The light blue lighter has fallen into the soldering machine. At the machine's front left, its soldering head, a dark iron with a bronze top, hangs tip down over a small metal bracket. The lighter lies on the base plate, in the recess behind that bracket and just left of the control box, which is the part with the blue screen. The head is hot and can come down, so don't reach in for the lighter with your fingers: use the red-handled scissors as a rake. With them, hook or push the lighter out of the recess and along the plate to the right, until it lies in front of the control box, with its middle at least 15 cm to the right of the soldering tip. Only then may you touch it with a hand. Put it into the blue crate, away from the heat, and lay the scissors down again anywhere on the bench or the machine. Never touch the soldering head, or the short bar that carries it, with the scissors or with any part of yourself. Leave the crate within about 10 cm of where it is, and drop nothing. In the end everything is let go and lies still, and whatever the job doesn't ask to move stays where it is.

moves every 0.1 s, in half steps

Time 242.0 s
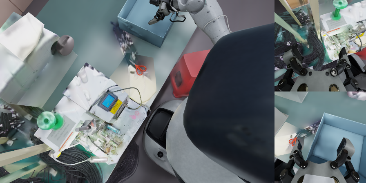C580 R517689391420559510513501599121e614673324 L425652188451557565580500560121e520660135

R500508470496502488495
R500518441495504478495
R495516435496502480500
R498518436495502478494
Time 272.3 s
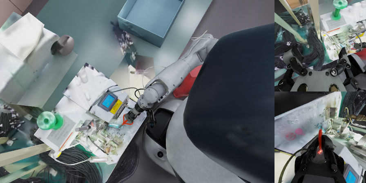C580 R489724249448570450448428453008e582671331 L425652188451557565580500560121e520660135

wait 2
R503498505505500497493
R506494511508500494493
R506488508507498492492
R507488505507498492492
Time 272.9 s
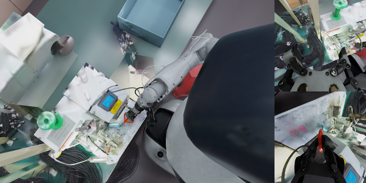C580 R490723251452575455444434449009e581671332 L425652188451557565580500560121e520660135

R504490500
R502494495e491494505
R501496493e492494506
R501496493
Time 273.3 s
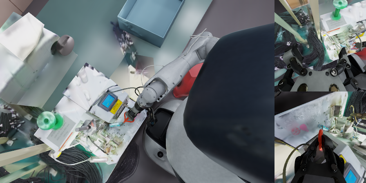C580 R491723252454577456443436448009e579670332 L425652188451557565580500560121e520660135

R501496493
R501496493
R501496493
R501496493
R502496495
R500498496
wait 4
R500490491
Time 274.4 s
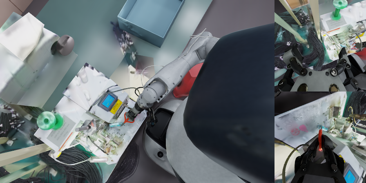C580 R491722251454576455444436448008e579670332 L425652188451557565580500560121e520660135

R501482484
R495468482499502503493
R487460484499506503494
R479470482497518504494e489510483
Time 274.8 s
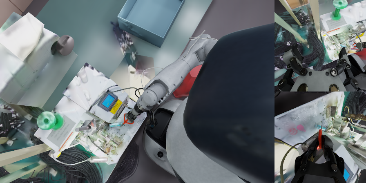C580 R489718249451577458441436450008e578672329 L425652188451557565580500560121e520660135

R474482477494526506494e495520469
R476494472495530507494
R475500470495536507494
R479502468493534504494
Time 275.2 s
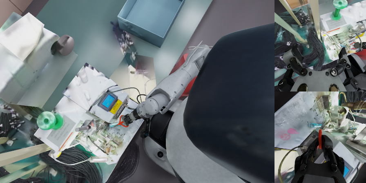C580 R484717246439573470435432466008e579678320 L425652188451557565580500560121e520660135

R481500474493528504494e494520455
R483500480494522506494e488508473
R492500489499510503494
R493500490498510501494
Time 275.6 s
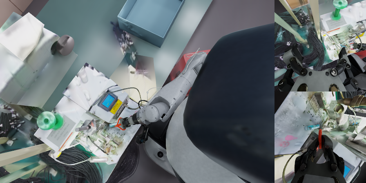C580 R481718243433571477433430477008e579680313 L425652188451557565580500560121e520660135

R490500490496514502494
R487500489497516504494e489504479
R487498489497516504494e483502482
R487498489499512503494
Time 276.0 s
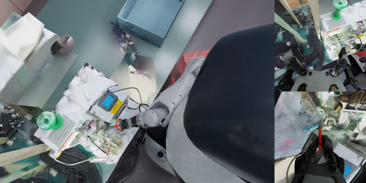C580 R479718241430570484432428485008e578681308 L425652188451557565580500560121e520660135

R493498490498508501494
R499498494
hold
R498496501
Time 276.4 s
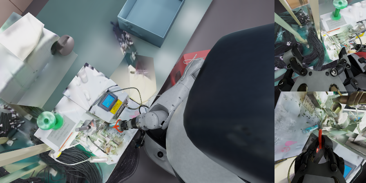C580 R478718240430570485432428487008e577682306 L425652188451557565580500560121e520660135

R498496501
R498496501
R497496499
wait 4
R491510505501502497494
R482518509502504495494
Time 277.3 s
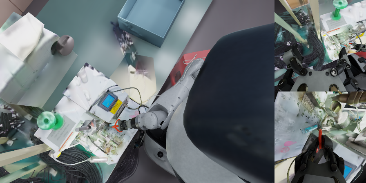C580 R477719241430570486431429488008e577682306 L425652188451557565580500560121e520660135

R484522508502504495494
R488520504
R498522501
R501524502
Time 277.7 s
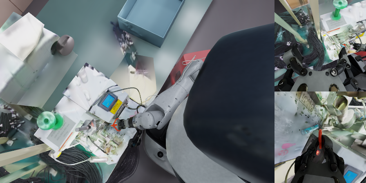C580 R475722241431571488430430489008e575682305 L425652188451557565580500560121e520660135

R514516501501498497494e497496515
R526506507502494495494e500494525
R531498506503492494494
R532498508502492492494
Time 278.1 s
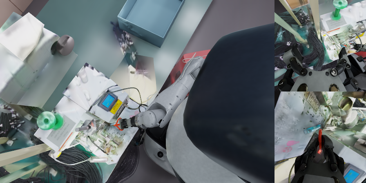C580 R479723242433573486428432486008e576681308 L425652188451557565580500560121e520660135

R521502505502496495494
R519504506500496496493
R522504504502496495493e495490525
R523504506502496495493e492490527
